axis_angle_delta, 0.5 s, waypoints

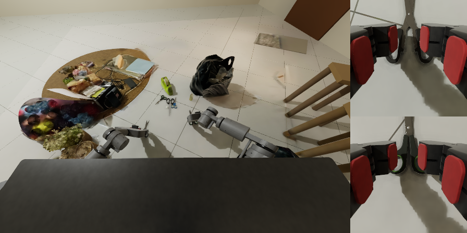R 677 -171 43, 41 6 -91, 16 -99 1, 42. L 567 289 43, 45 -9 -89, -23 -97 -2, 45. Base. Camera 139 1 960, 53 0 -85, -1 -100 0

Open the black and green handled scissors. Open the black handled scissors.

right position: 0.3 -0.4 -0.7; rotation: -0.27 -0.95 -0.12 0.7; gripper: 3.5
left position: 0.4 -0.1 -0.5; gripper: 4.4
base: 0.0 0.0 0.0
